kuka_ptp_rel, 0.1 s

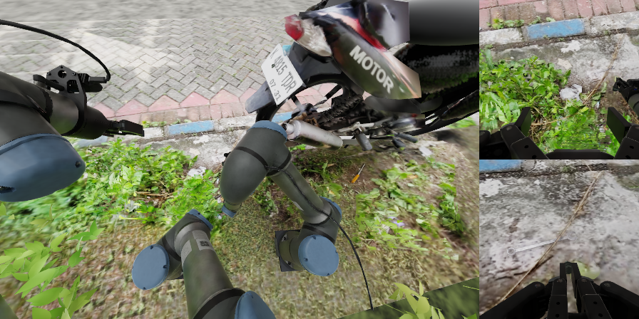R joints -35 -142 -125 28 56 42, 550 19 85, 71 3 -71, 4 -100 0, 9. L joints -46 -53 -111 -83 71 40, 373 335 600, 48 1 -88, 0 -100 -1, 87. Camera 76 5 944, 49 -5 -87, -5 -100 3

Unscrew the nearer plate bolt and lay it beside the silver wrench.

R: PTP_REL {A1 -1.09, A2 -1.71, A3 2.12, A4 0.19, A5 0.59, A6 -1.09}
R: GRIP(0.4)
L: GRIP(87.5)
